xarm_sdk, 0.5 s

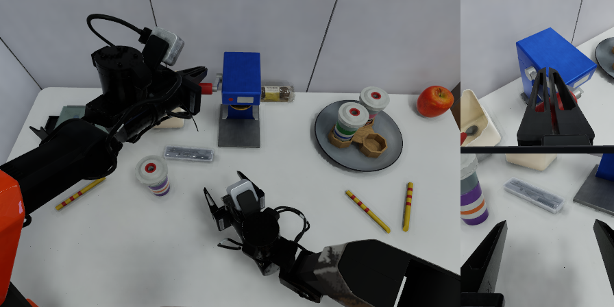R 311 23 90, 84 49 -22, 51 -86 0, 77. L 453 65 269, 80 -54 -26, -56 -83 0, 3. Camera 56 0 656, 50 2 -86, 3 -100 0
right.set_servo_cartesian([310.8, 22.7, 90.3, 178.7, -77.5, 31.6])
right.set_gripper_position(692)
left.set_servo_cartesian([453.0, 65.1, 269.4, -179.2, -75.0, -35.1])
left.set_gripper_position(28)

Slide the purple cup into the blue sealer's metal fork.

right.set_servo_cartesian([285.7, 87.5, 91.2, 178.5, -77.5, 37.8])
right.set_gripper_position(699)
left.set_servo_cartesian([453.0, 65.0, 269.6, -179.3, -75.1, -35.1])
left.set_gripper_position(19)
